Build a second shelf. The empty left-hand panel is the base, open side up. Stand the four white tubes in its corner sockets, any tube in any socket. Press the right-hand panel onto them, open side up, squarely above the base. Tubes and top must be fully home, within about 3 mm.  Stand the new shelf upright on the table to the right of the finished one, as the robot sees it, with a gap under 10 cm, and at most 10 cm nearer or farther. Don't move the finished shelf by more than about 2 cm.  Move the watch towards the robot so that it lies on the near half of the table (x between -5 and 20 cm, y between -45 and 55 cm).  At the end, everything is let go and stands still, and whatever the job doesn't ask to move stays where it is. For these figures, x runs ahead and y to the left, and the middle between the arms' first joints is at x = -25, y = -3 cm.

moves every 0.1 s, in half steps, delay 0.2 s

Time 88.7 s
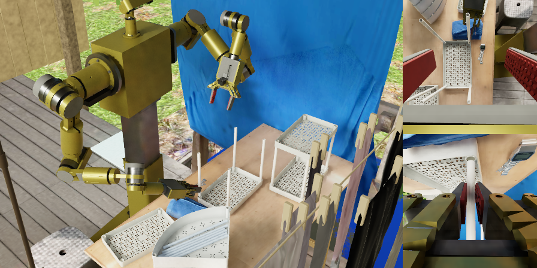C535 R498832628565550557434500575010e369790604 L519748658474590466422501562080e550735722

R500506500
R500504500e496500486
R500504500e494500484
R497506499
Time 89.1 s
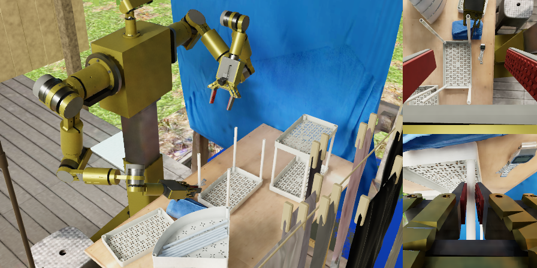C535 R498833627565550557434500575010e368790604 L519748658474590466422501562080e550735722

R497506499
R500504500
R500504500
R499504498
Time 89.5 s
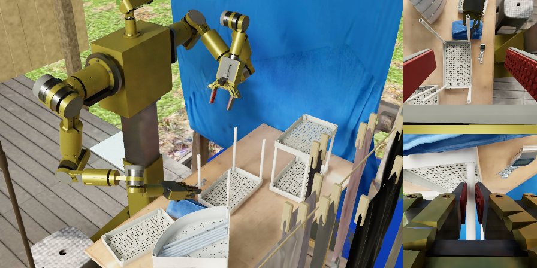C535 R498834628565550557434500575010e368789602 L519748658474590466422501562080e550735722

R499504498
R498504501
R498504501
R499506498
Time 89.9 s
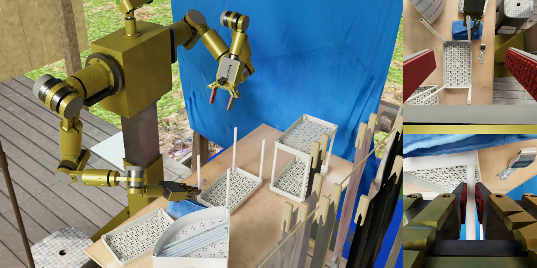C535 R498835628565550558434500575010e368789602 L519748658474590466422501562080e550735722

R499504498
hold
hold
hold
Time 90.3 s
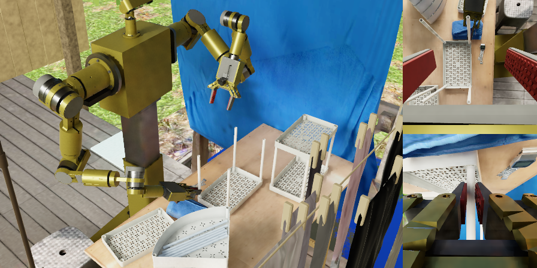C535 R498835628565549558434500575010e367789602 L519748658474590466422501562080e550735722

hold
R501500502500500500514
R501496502500500500512
R484480484500500500519
R467464469500500500512
R485458459
R506456455
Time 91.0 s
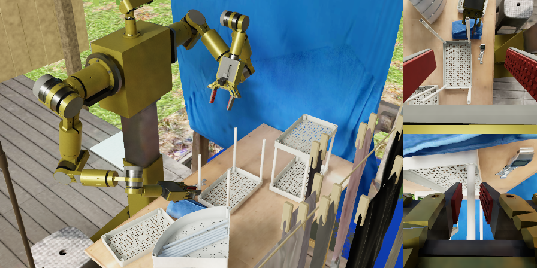C535 R494831625565549558434500575027e367789600 L519748658474590466422501562080e550735722

R508472473
R504492492
hold
hold
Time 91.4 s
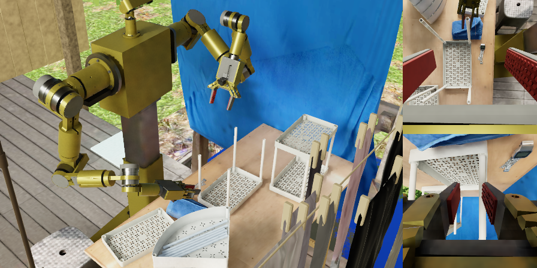C535 R495825619566549557434500575028e366789595 L519748658474590466422501562080e550735722

R500500500499498498500e499498491
R498498497499496498500e494496473
R494498492496494498500e489492447
R490500485493492497500e483484425
R482504481492490498500e482474404
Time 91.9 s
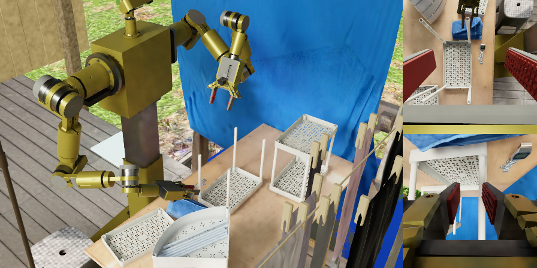C535 R495825618565549558432502574028e365787588 L519748658474590466422501562080e550735722

R475510473491488501500e480462386
R465516466491488504500e480448376
R456520452490492507500e475430372
R447526442491494511500e478416373
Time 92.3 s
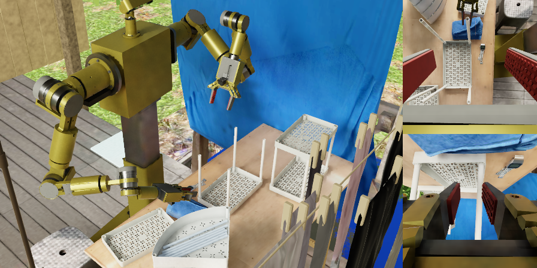C535 R490826613560552560427506568028e361779567 L519748658474590466422501562080e550735722

R440532427490496514500e480402379
R434534412489502517500e479390389
R431532397488506518500e481380402
R429528386488510518500e483376417
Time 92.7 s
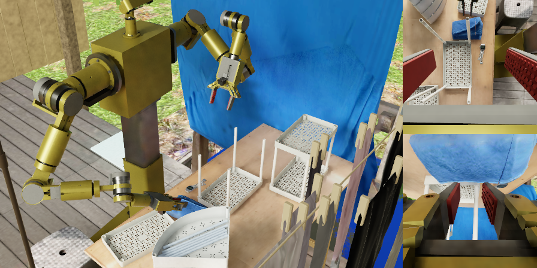C535 R479831599554561558426503567028e357760543 L519748658474590466422501562080e550735722

R430522381488514518500e483378435
R435516380487516516500e486386450
R440510388488518515500e488398464
R446504401489516512500e491414475
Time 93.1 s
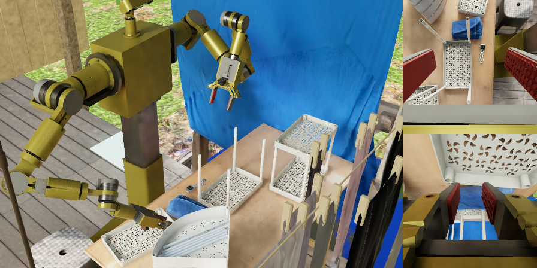C535 R465836575551572547432500574028e353736527 L519748658474590466422501562080e550735722

R461500423489512509500e493436486
R477500455494506506500e497464492
R491500482e501486497
R498500494
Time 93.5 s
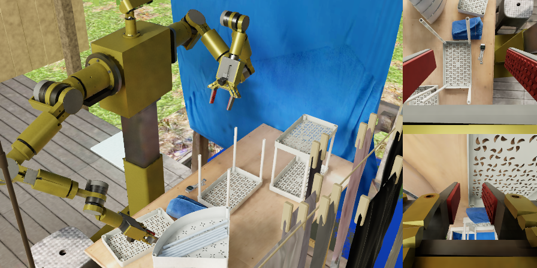C535 R457836559549578538440499580028e352722523 L519748658474590466422501562080e550735722

hold
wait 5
R497510499
R496518498
R496522498
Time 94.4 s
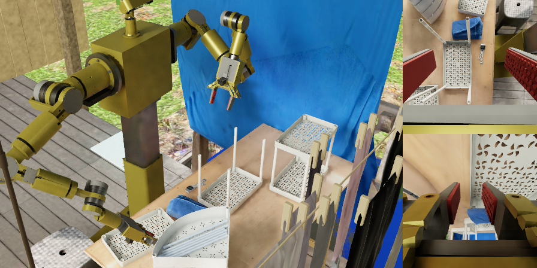C535 R456837558549579537440500580028e352722523 L519748658474590466422501562080e550735722

R499522498499502498500
R499520498
R496520501
R498520501
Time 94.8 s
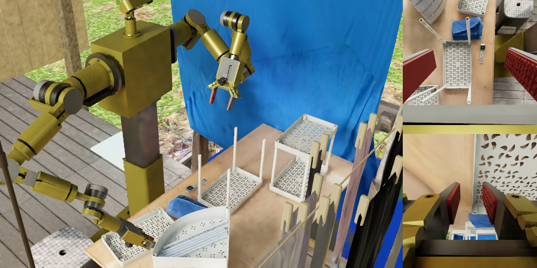C535 R455842557550578537440501580028e352724523 L519748658474590466422501562080e550735722

R500522500
R500518500
R500514500
R500508500500500500471
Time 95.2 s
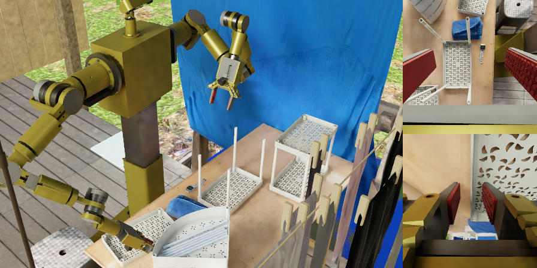C535 R455846558550578537440500580028e352728524 L519748658474590466422501562080e550735722

R501502502500500500471e494510506
R500500500500500500482e493508504
hold
hold
